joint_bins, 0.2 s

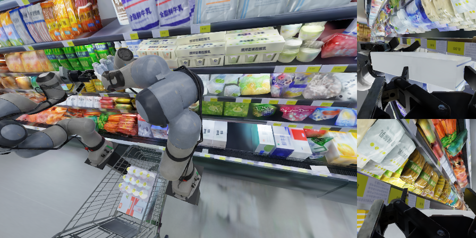R joints 87 -17 -30 -130 10 165 -22, 356 169 -17, 28 72 -64, -93 37 1, 88. L joints 15 -59 17 -159 -67 101 91, 335 308 25, 49 -85 -19, 84 52 -14, 88. Camera -230 -561 442, 55 34 -76, 33 -93 -18

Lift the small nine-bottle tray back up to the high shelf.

131 129 125 130 131 126 122 254 127 128 128 128 128 127 128 255
